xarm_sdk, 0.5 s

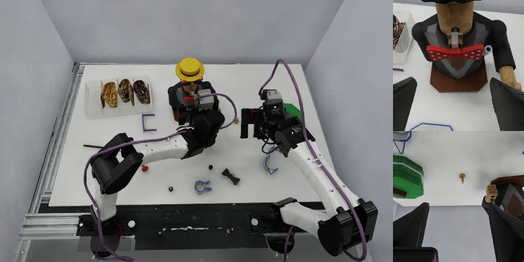R 292 -227 180, 71 7 -70, -7 100 4, 91. L 388 -6 174, 97 19 -14, 19 -98 -1, 92. Camera -170 17 962, 50 -3 -87, -2 -100 3
right.set_servo_cartesian([291.7, -226.5, 179.9, 177.1, 45.4, -178.1])
right.set_gripper_position(846)
left.set_servo_cartesian([387.9, -6.1, 174.2, -174.7, -81.8, 5.6])
left.set_gripper_position(850)

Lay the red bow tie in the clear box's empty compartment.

right.set_servo_cartesian([291.6, -226.5, 179.9, 177.1, 45.4, -178.1])
left.set_servo_cartesian([388.9, -7.2, 184.2, -180.8, -83.2, 13.2])
